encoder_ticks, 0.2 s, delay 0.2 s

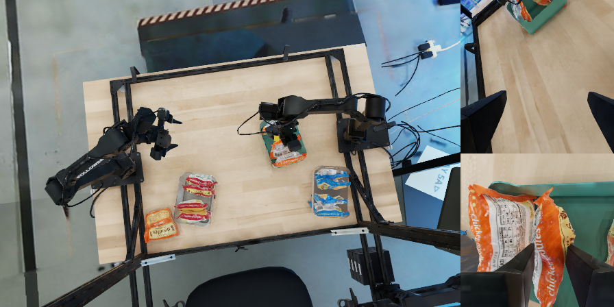R joints -15 97 66 -62 -24 -26, 6 -171 97, -40 5 -92, 90 20 -38, 26. L joints 31 45 44 -46 19 55, 71 223 210, 5 -72 -70, -84 35 -42, 79. Camera -209 74 1448, 15 -2 -99, -15 -99 0
1875,3156,2797,1345,1779,1747,26,2403,2565,2553,1526,2266,2671,79

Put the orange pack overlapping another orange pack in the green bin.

1879,3168,2776,1368,1764,1750,0,2403,2565,2553,1526,2266,2671,80
